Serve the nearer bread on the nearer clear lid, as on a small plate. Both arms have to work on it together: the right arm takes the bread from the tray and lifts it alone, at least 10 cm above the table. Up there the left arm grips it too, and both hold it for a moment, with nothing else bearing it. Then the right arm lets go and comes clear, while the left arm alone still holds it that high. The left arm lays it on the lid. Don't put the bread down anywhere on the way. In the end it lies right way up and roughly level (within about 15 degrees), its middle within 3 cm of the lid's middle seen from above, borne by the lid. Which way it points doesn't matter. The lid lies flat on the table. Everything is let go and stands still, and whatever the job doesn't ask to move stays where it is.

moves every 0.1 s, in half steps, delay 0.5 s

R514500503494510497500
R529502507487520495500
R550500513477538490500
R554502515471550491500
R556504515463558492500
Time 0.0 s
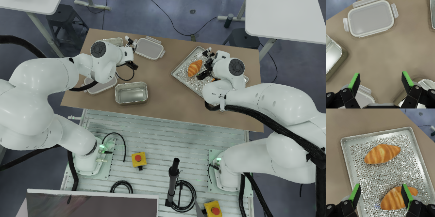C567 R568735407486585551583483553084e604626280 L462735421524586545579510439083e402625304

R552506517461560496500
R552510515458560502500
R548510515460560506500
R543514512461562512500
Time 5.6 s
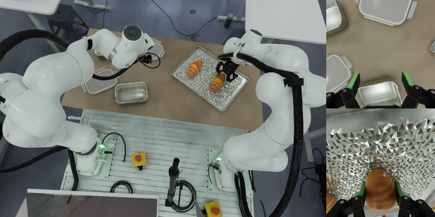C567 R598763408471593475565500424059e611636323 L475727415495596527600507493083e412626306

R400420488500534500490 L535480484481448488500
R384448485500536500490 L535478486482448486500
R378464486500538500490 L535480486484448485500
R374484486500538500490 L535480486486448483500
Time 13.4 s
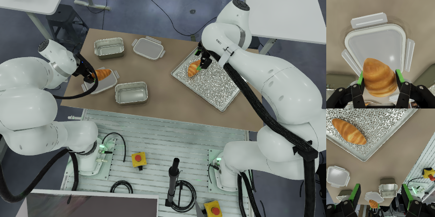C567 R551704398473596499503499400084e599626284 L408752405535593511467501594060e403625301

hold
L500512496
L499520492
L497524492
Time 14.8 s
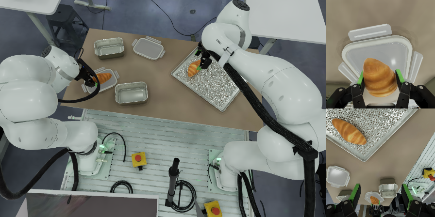C567 R551704398473596499503499400084e599626284 L407760404535593511467501594060e402625307

L498502500502500500523
L498502500500500500523
L500502500500500500523
L500500500500500500516
L494482499500500500507
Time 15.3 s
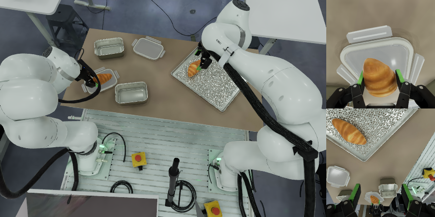C567 R551704398473596499503499400084e599626284 L407761404535593511467501594060e402625308

L487464495
L481436492
L479422490498500502500
L485420491497500506500
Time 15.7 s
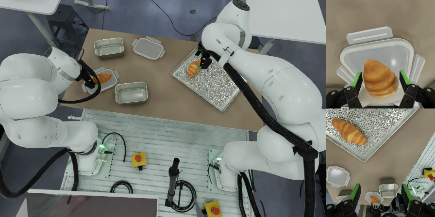C567 R551704398473596499503499400084e599626284 L407761404535593512467500594080e402625308

L493422493495500511500
L497442494495500509500
L496456496497500506500
L496484496
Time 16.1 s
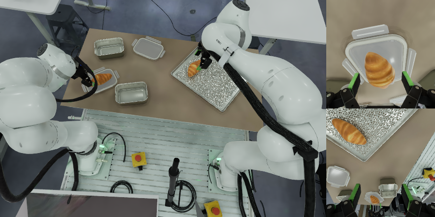C567 R551704398473596499503499400084e599626284 L404753404535593512467500594083e402625301

L500496498
L500502496
hold
hold
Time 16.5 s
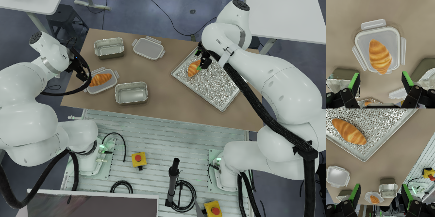C567 R551704398473596499503499400084e599626284 L403739403530595511467500594083e405627290

hold
hold
hold
hold
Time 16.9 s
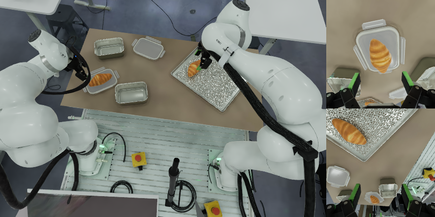C567 R551704398473596499503499400084e599626284 L403737403529595510467500594083e405627289

hold
hold
hold
hold
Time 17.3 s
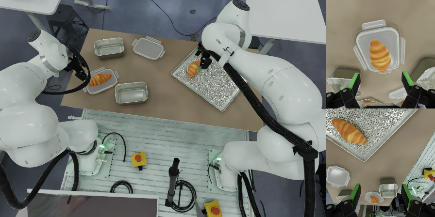C567 R551704398473596499503499400084e599626284 L403737403529595510467500594083e405627289

hold
hold
hold
hold
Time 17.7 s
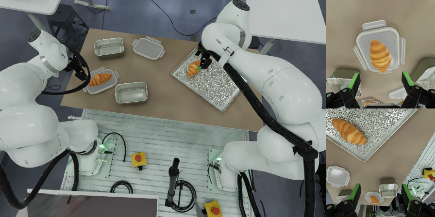C567 R551704398473596499503499400084e599626284 L403737402529595510467500594083e405627289

done
